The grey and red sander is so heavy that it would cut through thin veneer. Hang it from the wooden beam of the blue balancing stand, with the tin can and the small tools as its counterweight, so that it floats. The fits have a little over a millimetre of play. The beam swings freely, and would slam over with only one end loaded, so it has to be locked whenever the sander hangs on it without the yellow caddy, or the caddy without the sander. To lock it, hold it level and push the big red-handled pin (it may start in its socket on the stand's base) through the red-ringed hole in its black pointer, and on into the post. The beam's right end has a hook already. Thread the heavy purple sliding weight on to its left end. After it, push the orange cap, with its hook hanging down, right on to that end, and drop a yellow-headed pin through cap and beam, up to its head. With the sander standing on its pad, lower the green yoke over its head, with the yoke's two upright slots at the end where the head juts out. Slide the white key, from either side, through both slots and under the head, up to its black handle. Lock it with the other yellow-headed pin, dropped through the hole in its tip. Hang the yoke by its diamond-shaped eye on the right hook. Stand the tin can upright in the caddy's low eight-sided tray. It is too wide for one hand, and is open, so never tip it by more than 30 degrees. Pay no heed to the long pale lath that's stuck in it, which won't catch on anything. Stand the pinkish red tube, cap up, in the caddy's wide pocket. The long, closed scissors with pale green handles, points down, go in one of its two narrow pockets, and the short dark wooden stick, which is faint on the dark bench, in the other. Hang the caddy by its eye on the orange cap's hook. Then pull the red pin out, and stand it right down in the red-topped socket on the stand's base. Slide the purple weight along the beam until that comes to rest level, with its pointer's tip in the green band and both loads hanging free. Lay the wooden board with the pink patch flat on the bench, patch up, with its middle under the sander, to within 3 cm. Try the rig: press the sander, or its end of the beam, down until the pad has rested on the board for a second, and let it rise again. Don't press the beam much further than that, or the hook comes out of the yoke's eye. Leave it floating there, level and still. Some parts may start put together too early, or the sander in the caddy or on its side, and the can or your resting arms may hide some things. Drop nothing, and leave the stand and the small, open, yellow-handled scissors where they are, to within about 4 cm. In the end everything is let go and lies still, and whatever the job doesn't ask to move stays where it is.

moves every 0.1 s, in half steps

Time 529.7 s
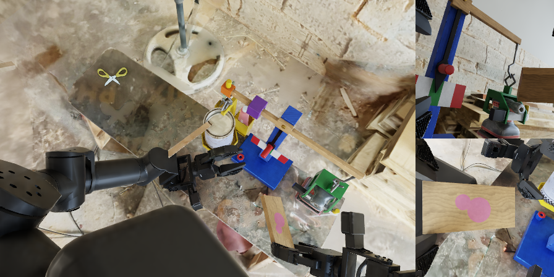C569 R550701250447579531583556500072e599601168 L534702314596483520521596483083e423647280

R512536474504504489490 L511510506
R515536475504504489490 L505500502
R528548476508506483490 L502498499
R531560463506506480490 L502498499
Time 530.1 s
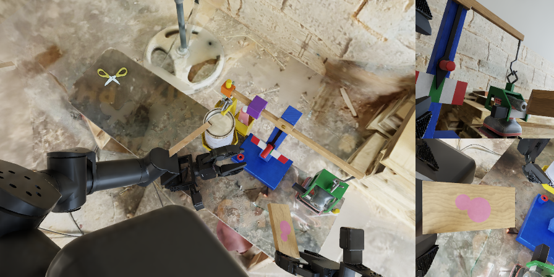C569 R555710245457583537589546499072e598601163 L534703314596484521520596482083e424647280

R512536474504504489490
R516536477504504489490e490508478
R531548477508506483490
R535560466506508480490
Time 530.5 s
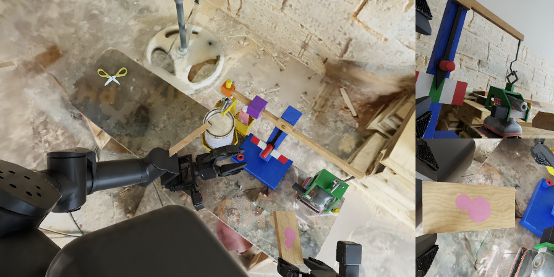C569 R561718241468585542593536498072e596602159 L534703314596484521520596482083e424647280

R519538475501504488490
R522538481502504490490
R541548489507506481490
R545562479505506478490
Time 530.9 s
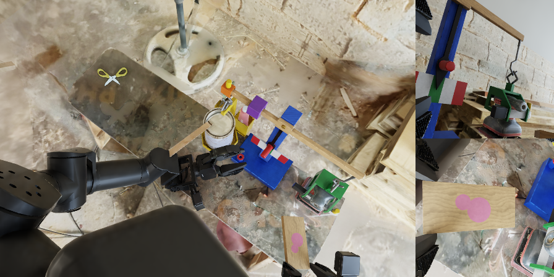C569 R567725239478586545596527496072e595604157 L535703314596484521520596482083e424647280

R523538483502504490490
R527534492502504490490
R545544501505504482490
R549554497504506480490
